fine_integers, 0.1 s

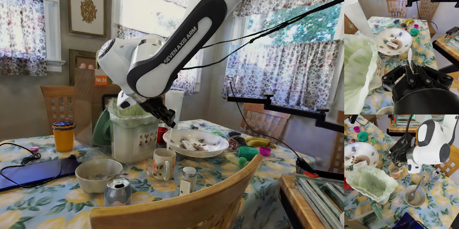R 529 -238 213, -43 -60 -67, -82 58 0, 12. Camera 414 460 408, 15 -96 -22, -98 -18 8
52898,-23835,21259,10814,-20952,4815,1227

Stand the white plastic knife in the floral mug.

54017,-24697,17954,10683,-20634,4940,31
